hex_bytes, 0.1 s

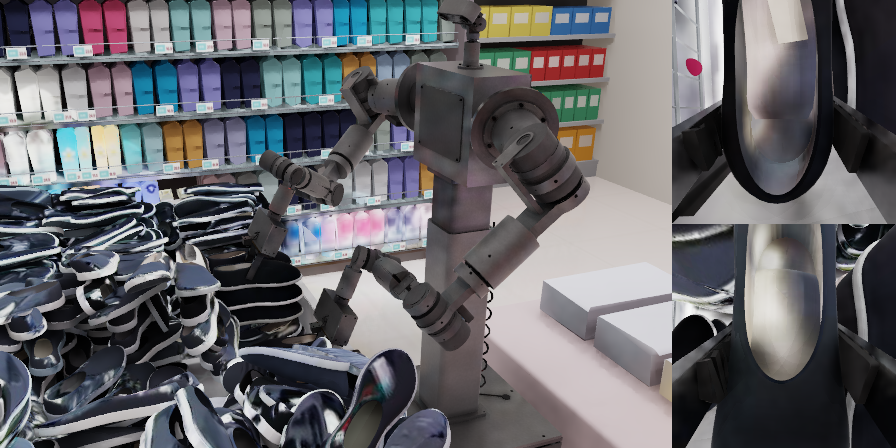R -246 779 1756, -44 88 -16, -34 0 94, 52. L -48 961 1600, -36 92 -12, -32 0 95, 55. Camera 1068, 0 34 94, 100 0 0

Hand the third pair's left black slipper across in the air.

7FF80C80880180780652E82D7F77BC8017C47FED8C
